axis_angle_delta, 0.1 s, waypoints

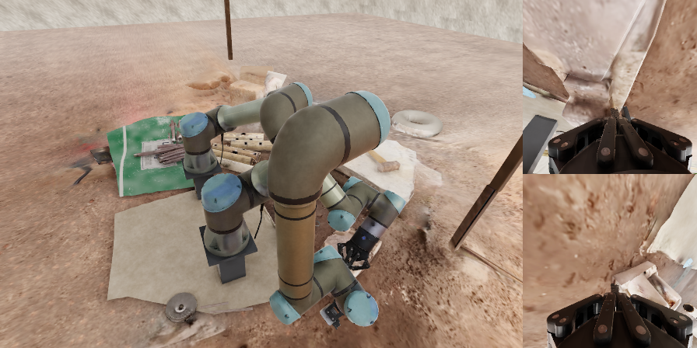R 315 -464 -153, 29 50 -82, -32 85 41, 0. L 352 -418 -112, -63 -19 -76, 40 -91 -10, 0. Camera -105 -828 732, 29 74 -60, 93 -36 0

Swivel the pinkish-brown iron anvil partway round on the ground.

right position: -0.5 1.0 0.2; rotation: 0.19 -0.08 -0.98 1.5
left position: -0.4 0.8 0.0; rotation: 0.08 0.32 -0.94 1.6; gripper: 0.0
